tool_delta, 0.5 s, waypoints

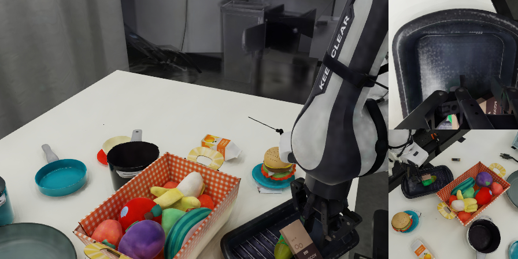R 226 526 495, 0 100 -2, 55 -2 -83, 36. Camera 556, 0 52 86, 100 0 0

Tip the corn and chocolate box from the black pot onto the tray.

R472492508502501499501
